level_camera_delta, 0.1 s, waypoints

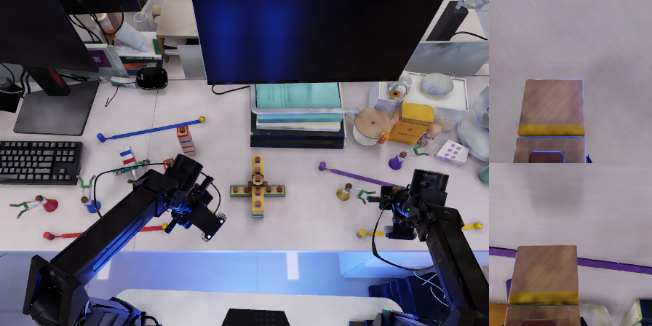R 370 860 313, 7 85 52, -100 3 7, 31. L -139 857 271, 21 97 12, -64 23 -74, 31. Camera 945, -2 90 43, 100 3 0

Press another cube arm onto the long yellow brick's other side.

R488470515507479489488 L514498511486488479488
